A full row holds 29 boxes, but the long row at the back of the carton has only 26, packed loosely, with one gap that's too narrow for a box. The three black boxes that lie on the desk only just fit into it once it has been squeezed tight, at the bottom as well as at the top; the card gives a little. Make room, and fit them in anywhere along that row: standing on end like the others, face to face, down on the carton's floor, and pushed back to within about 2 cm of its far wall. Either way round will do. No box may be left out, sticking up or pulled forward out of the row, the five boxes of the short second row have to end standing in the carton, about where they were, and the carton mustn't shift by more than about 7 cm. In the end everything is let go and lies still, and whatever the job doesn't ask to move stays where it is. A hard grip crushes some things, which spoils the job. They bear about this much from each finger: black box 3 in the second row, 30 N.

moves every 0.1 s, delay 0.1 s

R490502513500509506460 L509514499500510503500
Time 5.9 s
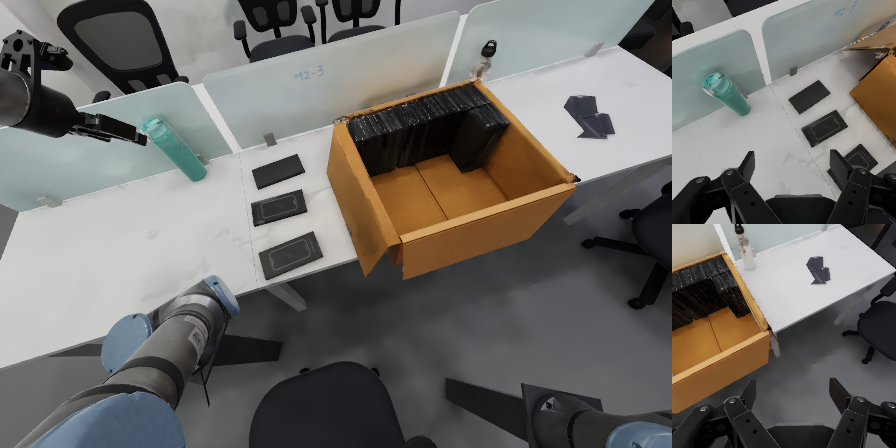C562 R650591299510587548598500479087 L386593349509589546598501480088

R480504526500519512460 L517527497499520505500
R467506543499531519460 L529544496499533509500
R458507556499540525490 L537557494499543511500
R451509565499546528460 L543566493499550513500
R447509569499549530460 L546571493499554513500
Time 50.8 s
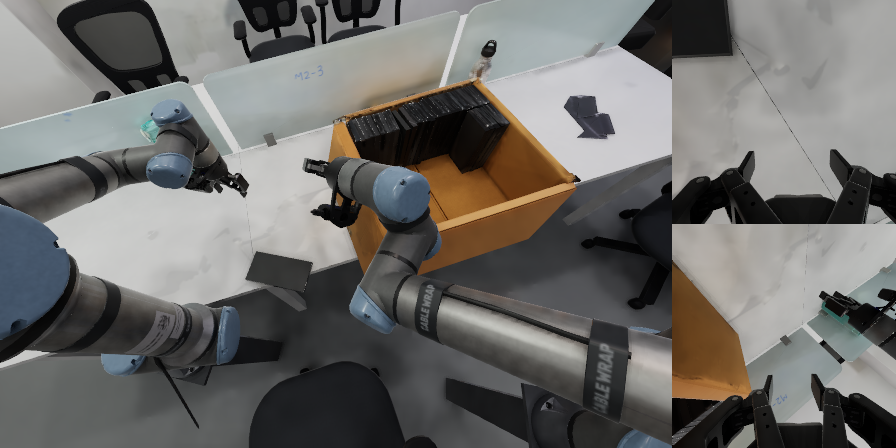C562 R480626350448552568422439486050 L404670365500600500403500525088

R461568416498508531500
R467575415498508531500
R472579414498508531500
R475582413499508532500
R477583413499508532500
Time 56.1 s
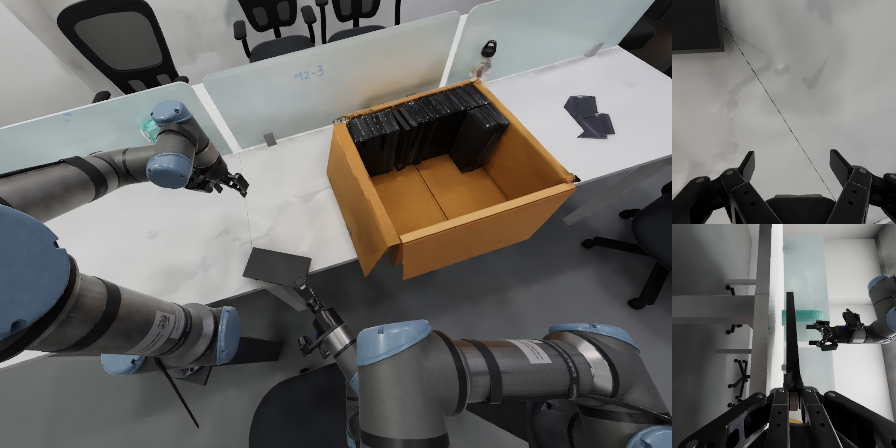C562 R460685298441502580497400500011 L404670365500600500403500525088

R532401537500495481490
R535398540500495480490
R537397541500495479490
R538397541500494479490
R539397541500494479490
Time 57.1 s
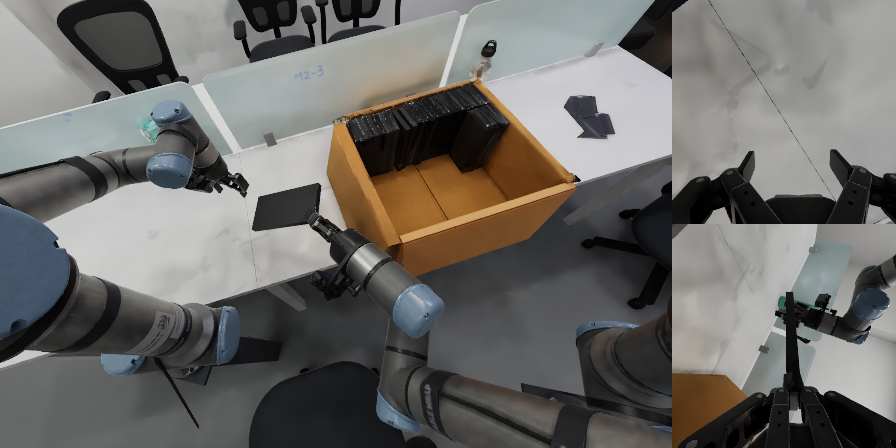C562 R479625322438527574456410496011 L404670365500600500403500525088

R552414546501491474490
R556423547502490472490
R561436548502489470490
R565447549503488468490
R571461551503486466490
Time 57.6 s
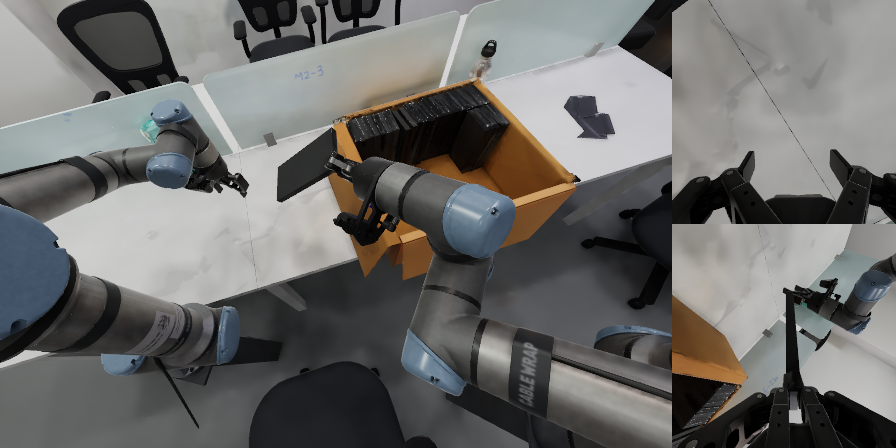C562 R494601336441543569434426489011 L404670365500600500403500525088

R575473552504485464490
R581486554504483462490
R586496555504482460490
R590504557504481459490
R594509558504480457490
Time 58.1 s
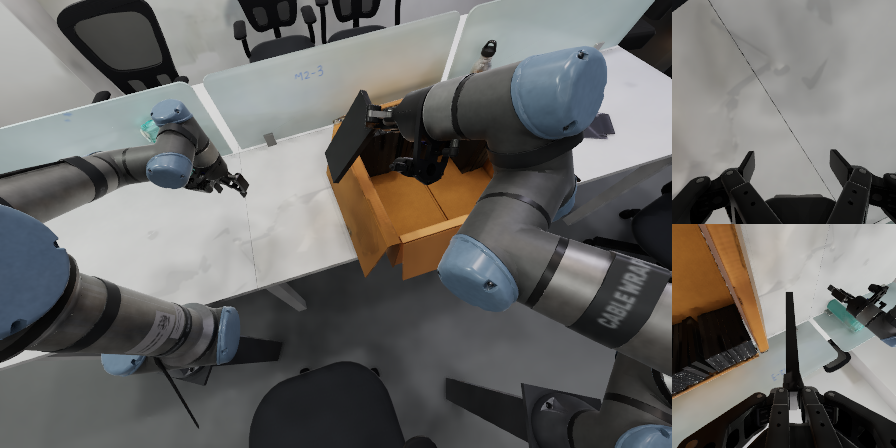C562 R516594352451561562414457474011 L404670365500600500403500525088

R588512555504481459490
R583513551504482462490
R561509537503487472490
R540506524502492482490
R523503514501495490490
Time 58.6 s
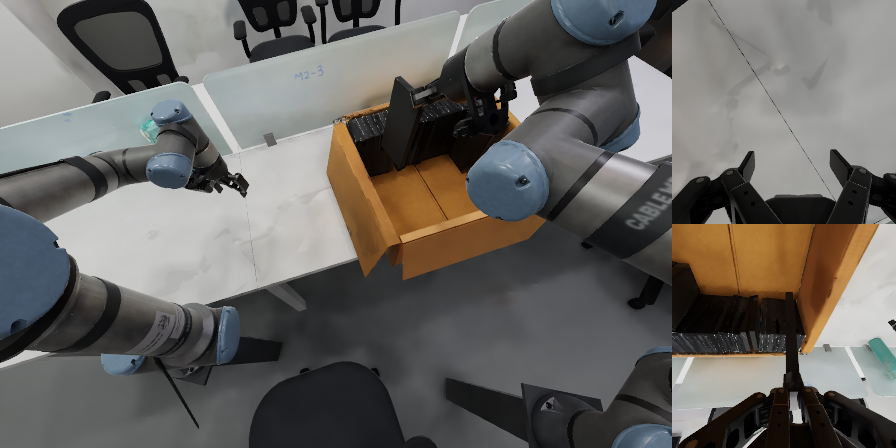C562 R540598368467575558410494457011 L404670365500600500403500525088

R512501507500498495490
R506500503
R503499501
hold
hold
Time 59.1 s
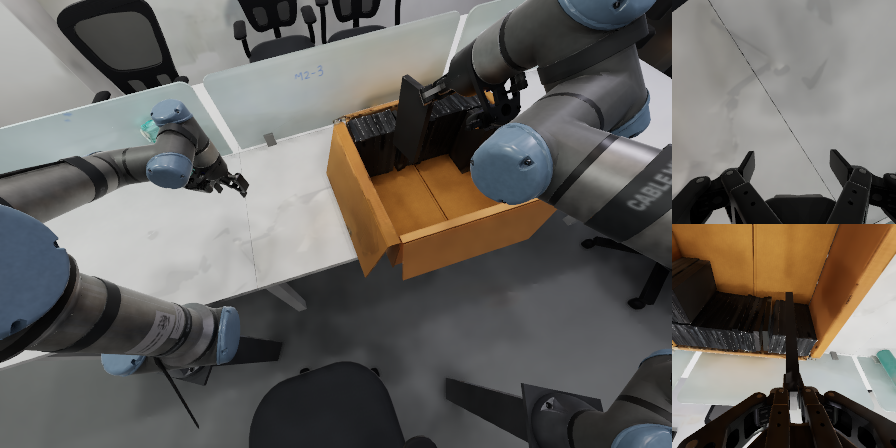C562 R545598371471577557411500454011 L404670365500600500403500525088

hold
hold
hold
R491501504504503493490
R483502508507507485490
R474503512510510477490
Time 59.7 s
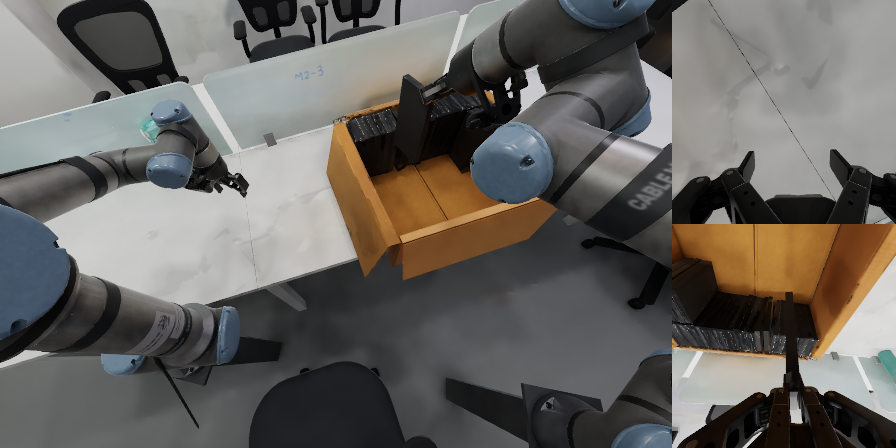C562 R544598371472577558411502455011 L404670365500600500403500525088

R467504515513513470490
R463506519514513467490
R460507521514512466490
R459511527513509469490
R459515531511506471490
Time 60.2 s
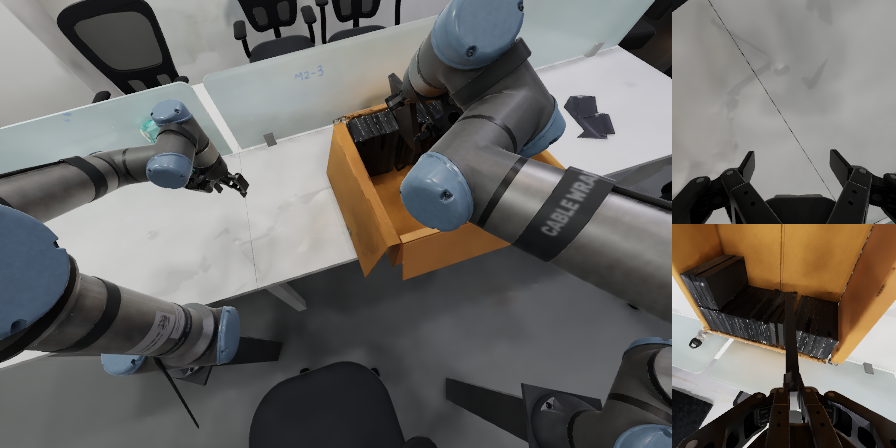C562 R535600376502573569411533468011 L404670365500600500403500525088

R467518527508503478490
R475520522506501484490
R484519514503500490490
R490517508502500495490
R492513503
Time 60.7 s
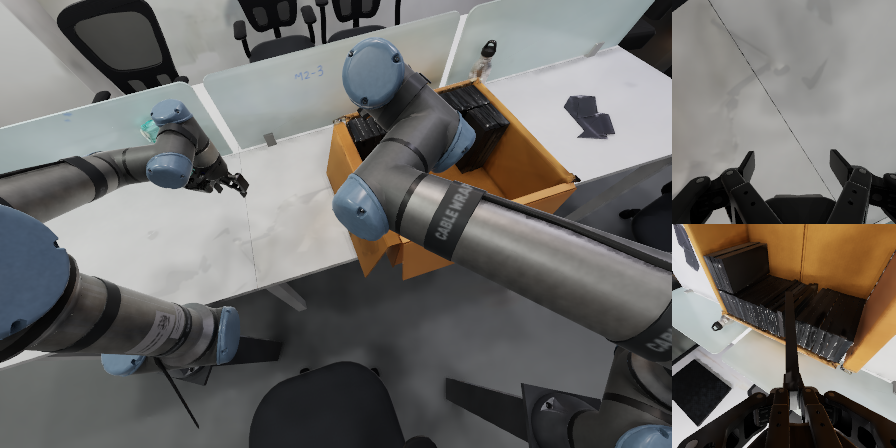C562 R526605383520564574420554475011 L404670365500600500403500525088

R491511500
R489510498
R488510497
R497508499498500506490
R507505502496500511490
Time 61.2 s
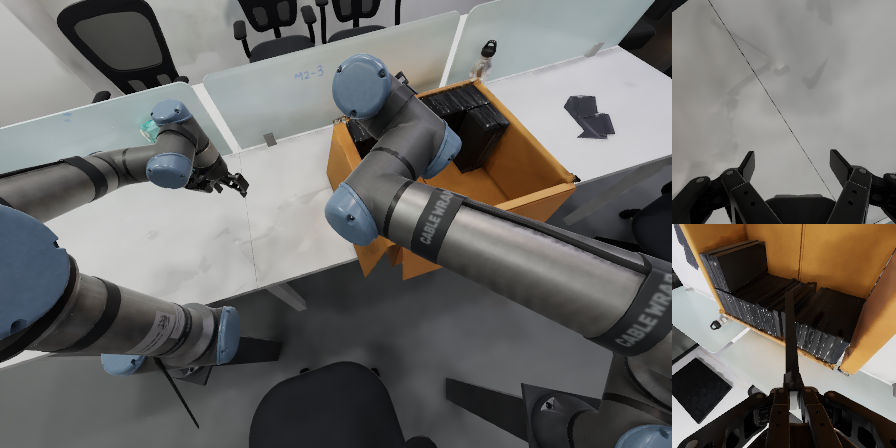C562 R524608383521563575420555476011 L404670365500600500403500525088

R509503503496500511490
R510501503497500509490
R506500501498500505490
R503500500
R502500500
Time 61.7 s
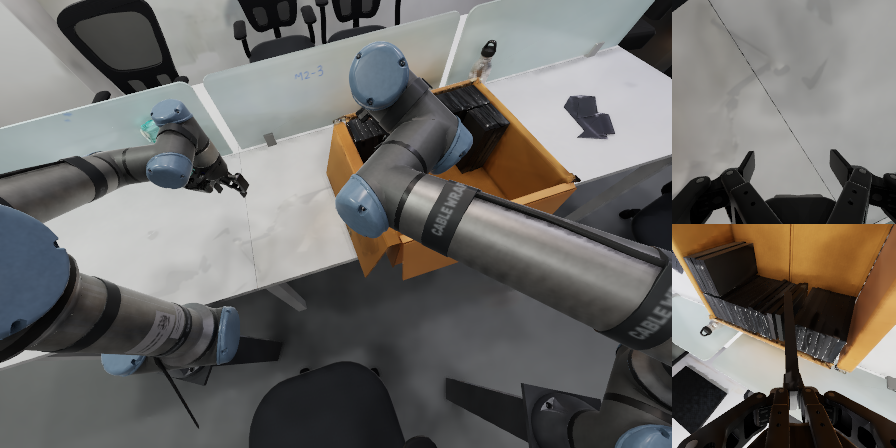C562 R525609384515567572416547474011 L404670365500600500403500525088

hold
hold
R512501501500499507490
R522502501499498514490
R532504504499498522490
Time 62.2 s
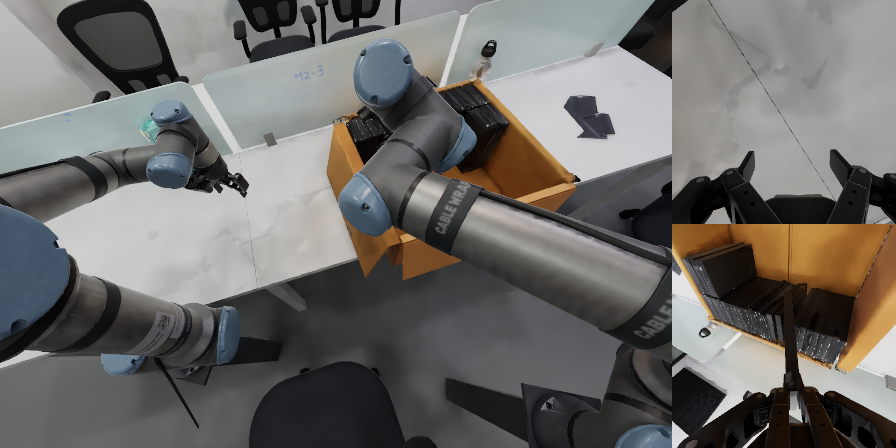C562 R527609384513568572415545474011 L404670365500600500403500525088

R539506506498497527490
R538513516499497528490
R535519524501497527490
R530529529503498525490
R526536531504498522490
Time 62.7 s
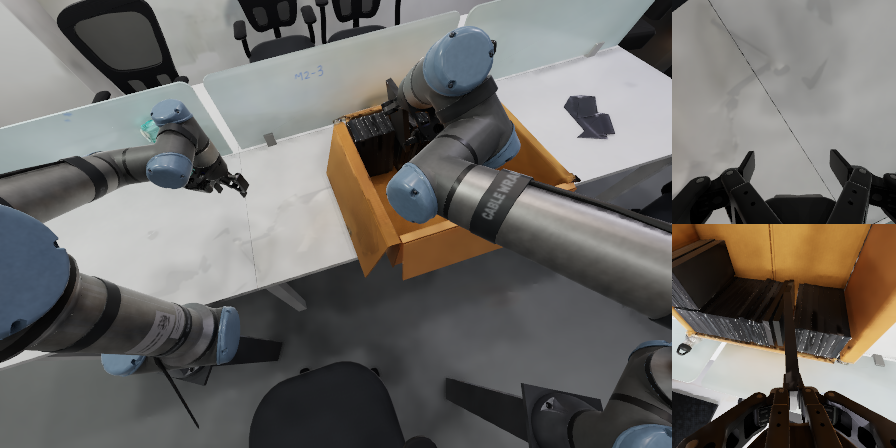C562 R537612388493570571407521471011 L404670365500600500403500525088

R522547526504499518490
R519553521504499515490
R516555515504499512490
R513555511504500509490
R509551508503500506490
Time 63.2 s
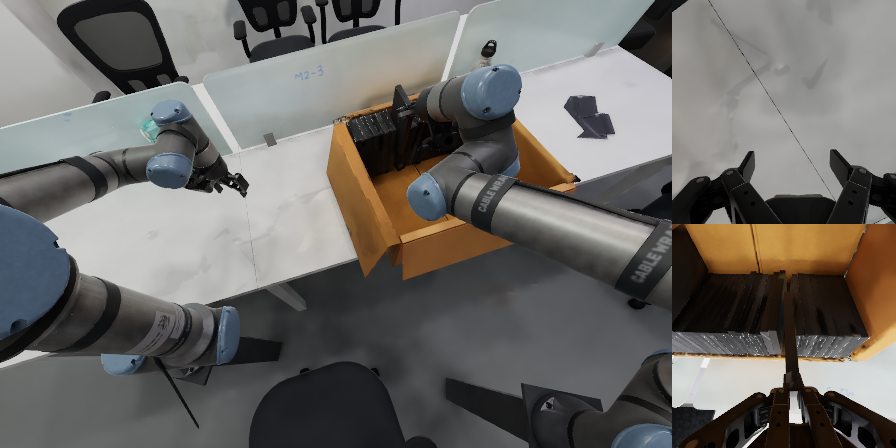C562 R544625395480564574405504470011 L404670365500600500403500525088

R505547505503500504490
R503540503
R501535502
R500530501
R500527501
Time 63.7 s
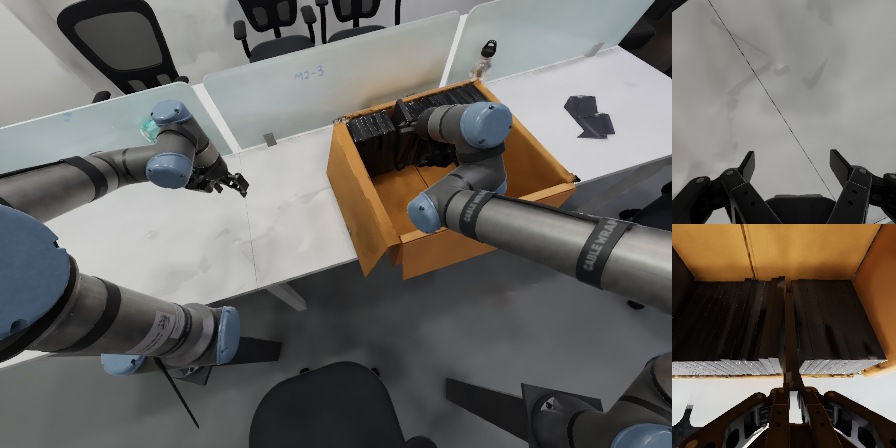C562 R545637397476561576405500470011 L404670365500600500403500525088

R500524501
R500522501501500500490
R500520501
R500519500
R500519500
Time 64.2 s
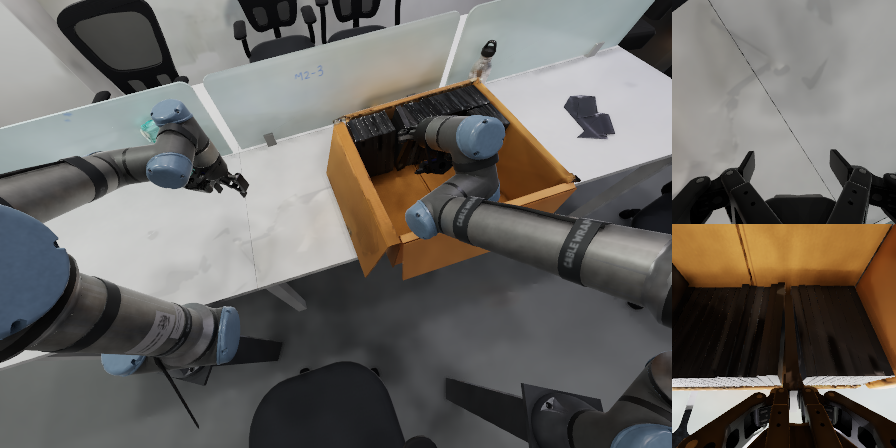C562 R545643397476560576405500470011 L404670365500600500403500525088

R500519500
R499519500
R499518500
R499515500
R499512500
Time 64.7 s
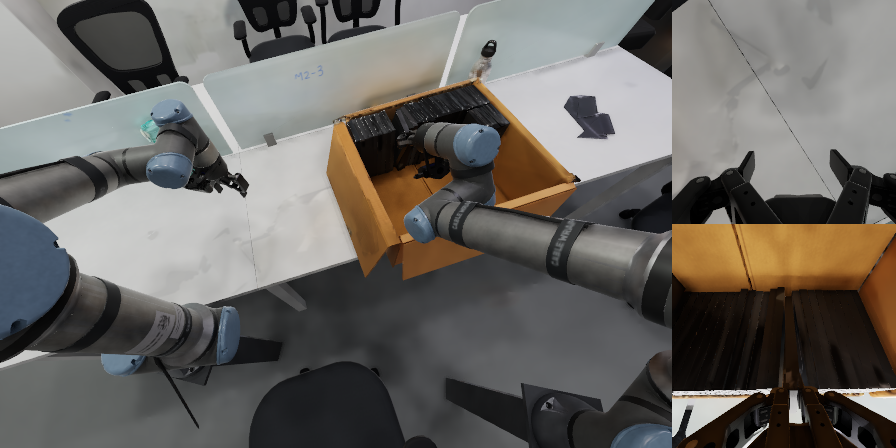C562 R545647397476559577405500470011 L404670365500600500403500525088

R499509500
R499507500
R499506500
R499505500
R499504500
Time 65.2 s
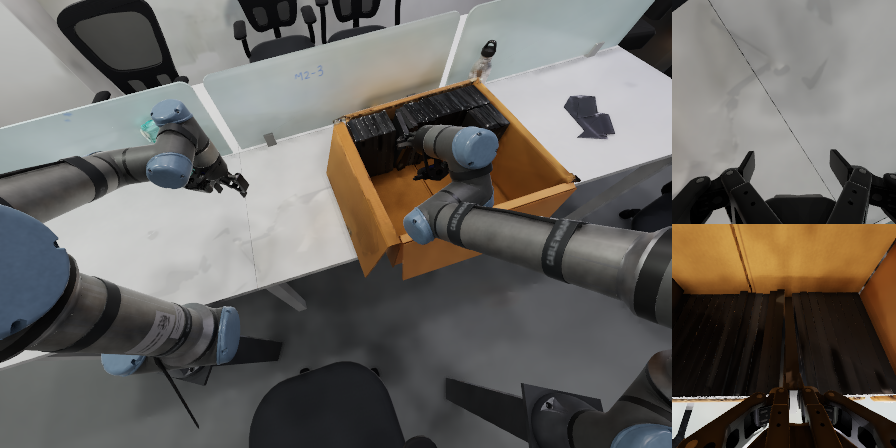C562 R545649397476560577405500470011 L404670365500600500403500525088

R499504500
R500504500
R500503500
R500503500500500499514
R500503500500500499511
R500490500498500499511
R500477500496500498511
R499466501494500498507
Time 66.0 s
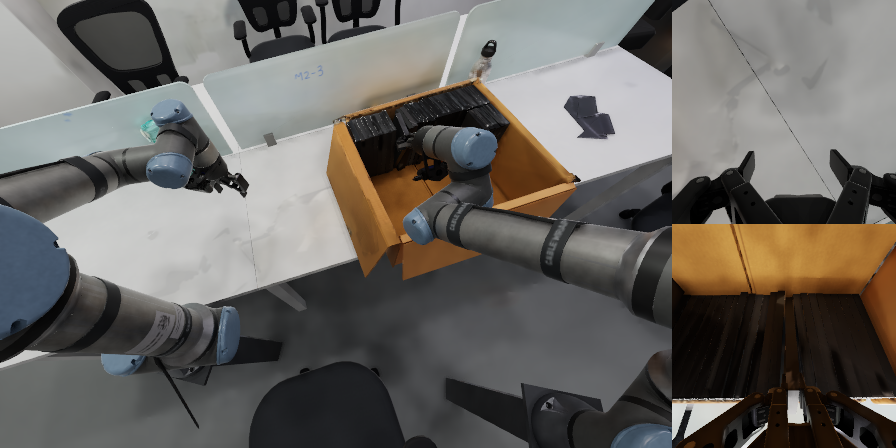C562 R545649397477560576405501470019 L404670365500600500403500525088

R499454503493500499500
R497461511492500498482
R495470519491500498482
R495482523492500498482
R494492525493500499490
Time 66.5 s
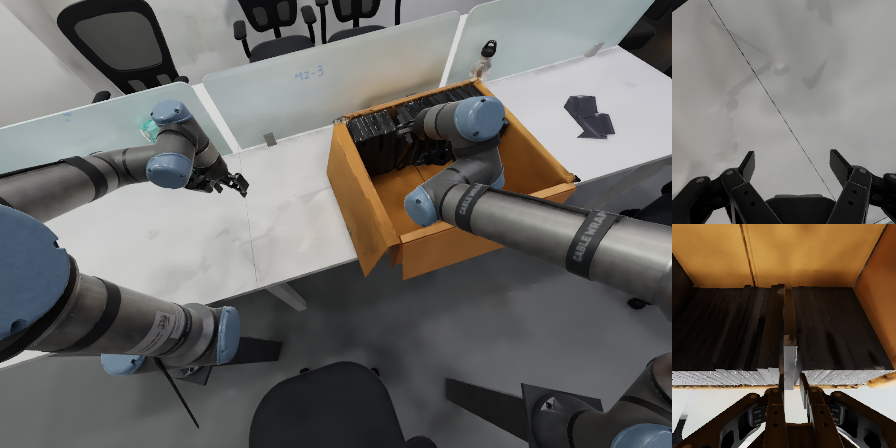C562 R545639399478566571405501470017 L404670365500600500403500525088

R495504521495500499492
R496511518496500500500
R497511512
R498508508
R499505504
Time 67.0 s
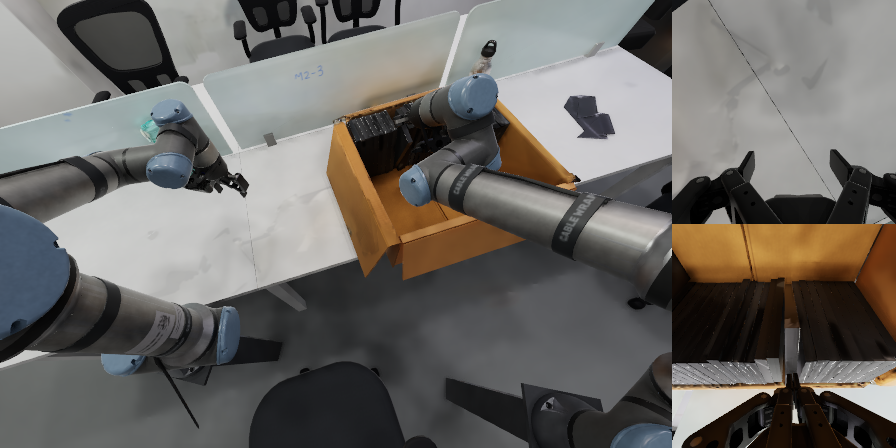C562 R543640405478570568405500470004 L404670365500600500403500525088

R500502502
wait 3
R499502504
R497504507
R496504512
R495505515
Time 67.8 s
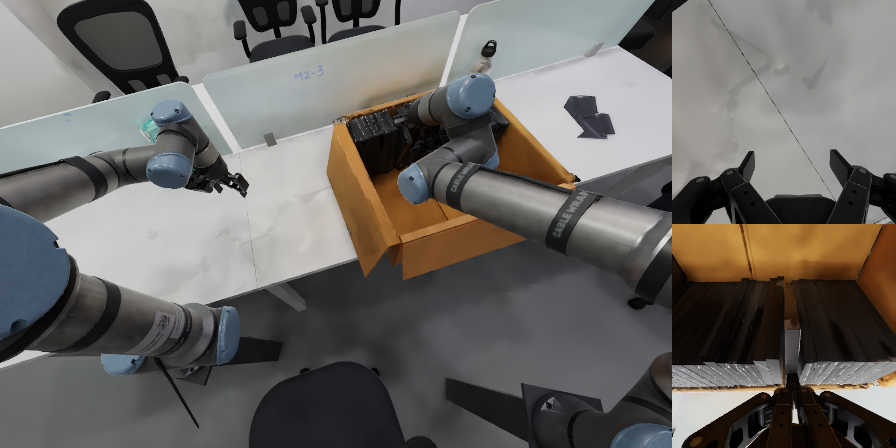C562 R543641406478571567405499470004 L404670365500600500403500525088

R495506517
R494506518
R494506518
R494506518
R495507517
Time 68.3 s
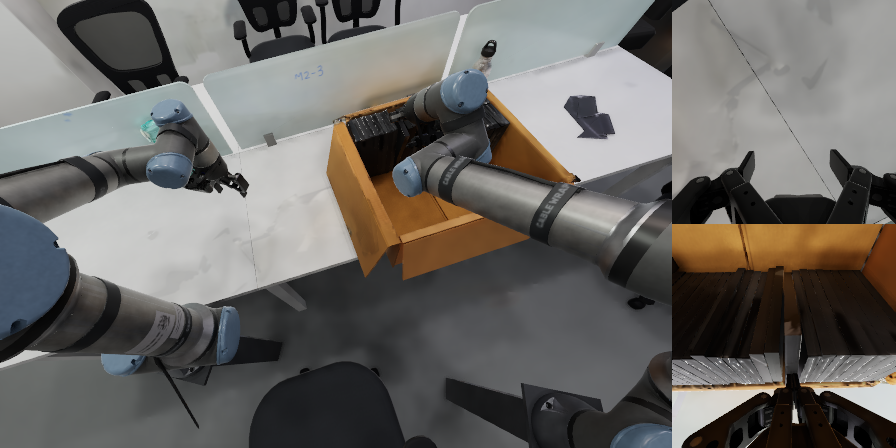C562 R541641411478570568405499470004 L404670365500600500403500525088

R495506516
R496506515
R496507514
R496507513
R496507513
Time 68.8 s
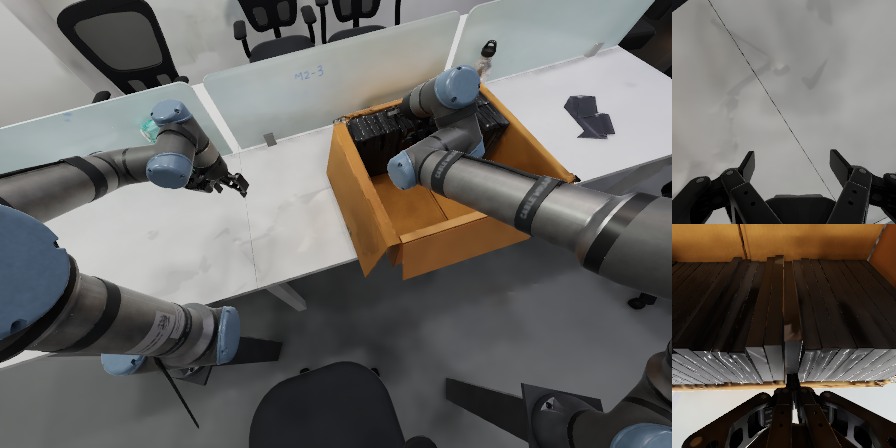C562 R539642416478570568405499470004 L404670365500600500403500525088

R496507512
R496508511
R498507508
R499508504
R500508502
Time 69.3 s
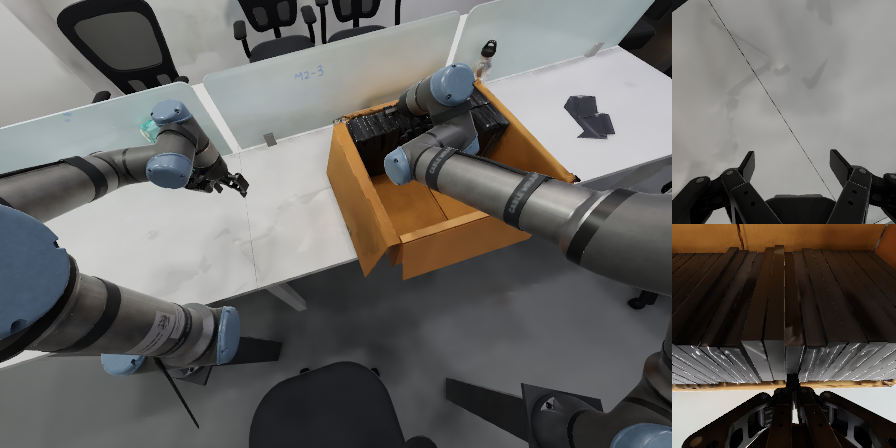C562 R538643420478570568405499470004 L404670365500600500403500525088

R500507500
R500507499
R500506499
R500506499
R500506499
R500506499
R500506499
R502493495500500499536
R503481491500500499536
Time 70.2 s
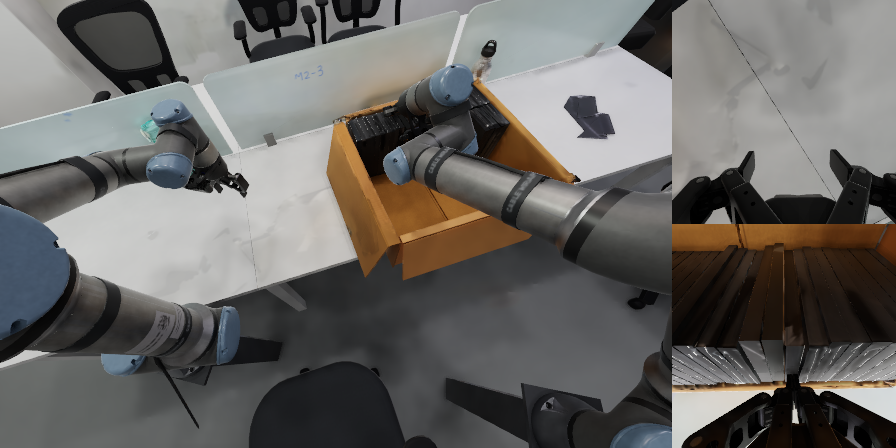C562 R538644420478570568405499470004 L404670365500600500403500525088

R508470474499500499536
R513460459500500499536
R516453446500500499525
R519452437500500500511
R520452432
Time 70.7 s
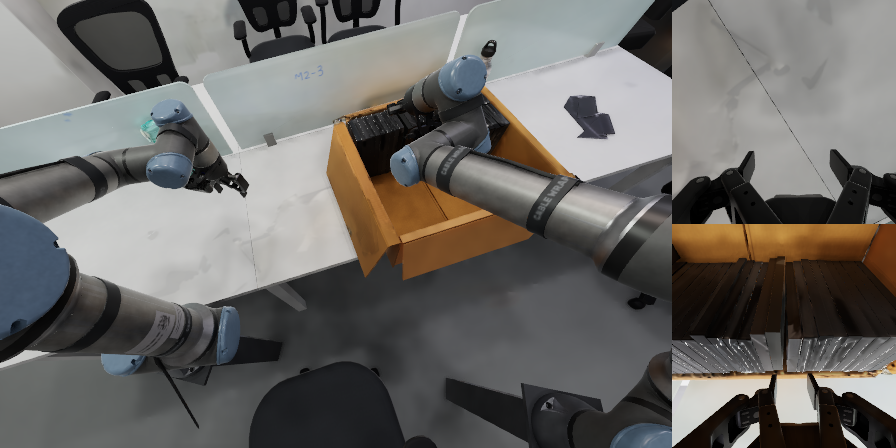C562 R541636412479571567405500470040 L404670365500600500403500525088

R521453430
R520456433
R519458437
R514469453
R510479468
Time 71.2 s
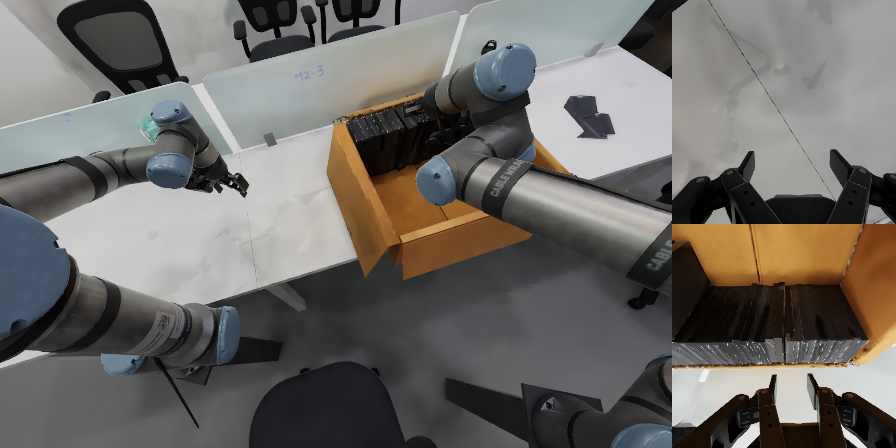C562 R547623393479571567405500470040 L404670365500600500403500525088

R506488482
R503493490
R501496495
R500497497
R500498498
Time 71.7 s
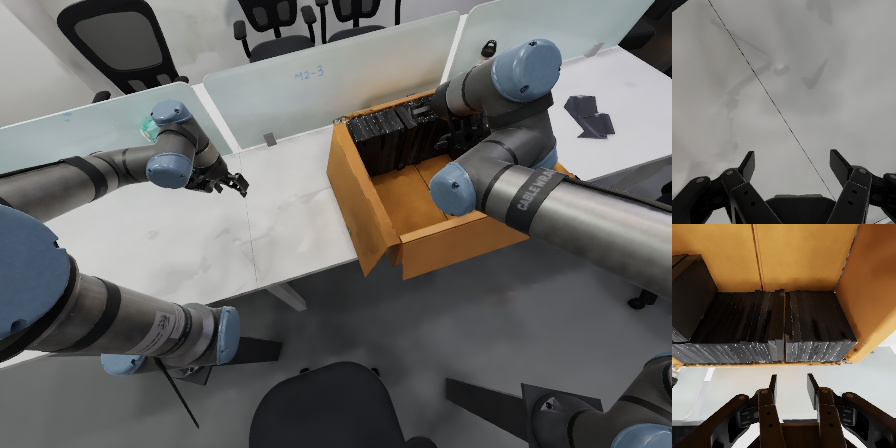C562 R549619387479571567405500470040 L404670365500600500403500525088

hold
hold
hold
hold
hold
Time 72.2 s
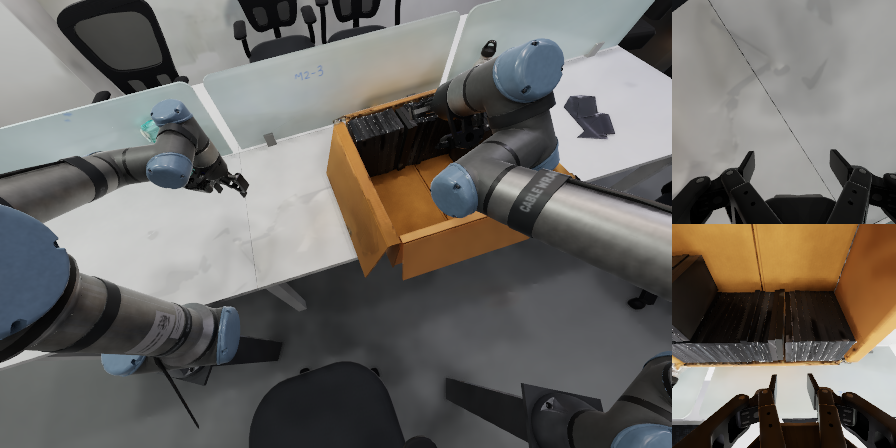C562 R549619386479571567405500470040 L404670365500600500403500525088

hold
hold
hold
hold
hold
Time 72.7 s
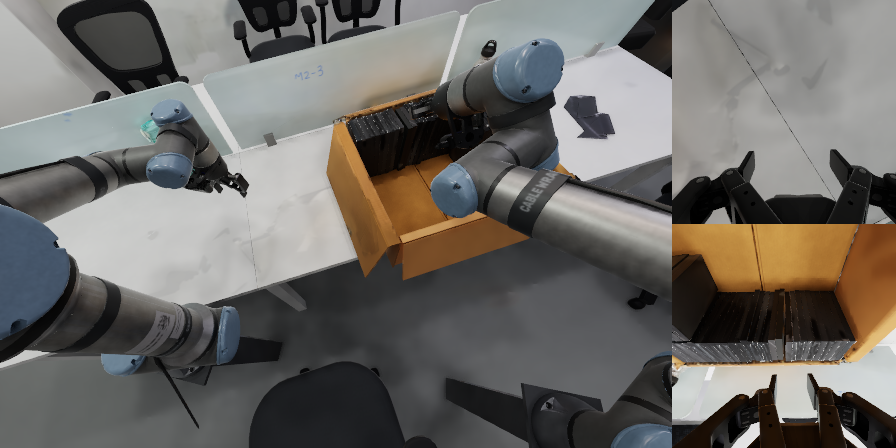C562 R549619386478571567405500470040 L404670365500600500403500525088

hold
hold
hold
hold
hold
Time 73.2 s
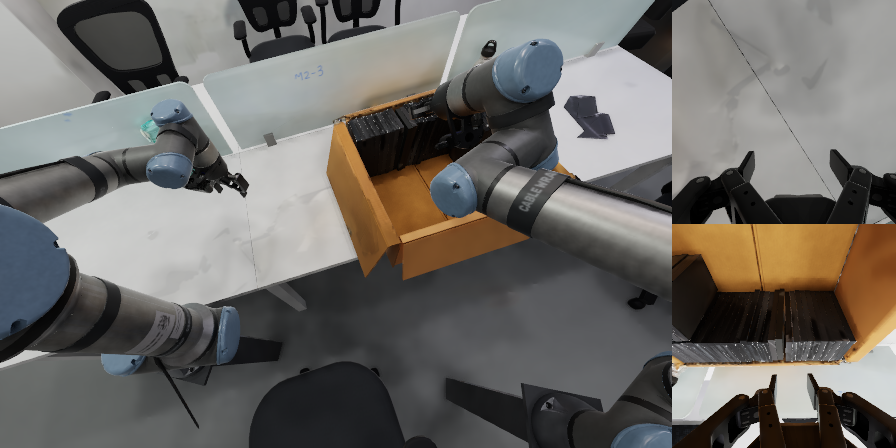C562 R549619387478571567405500470040 L404670365500600500403500525088

done
